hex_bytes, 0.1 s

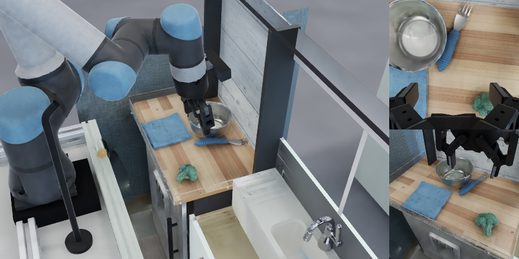R 5 702 843, 12 99 10, 45 4 -89, 85. Camera 811, 0 65 76, 100 0 0

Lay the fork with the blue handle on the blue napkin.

7D37EE85280181B77B004
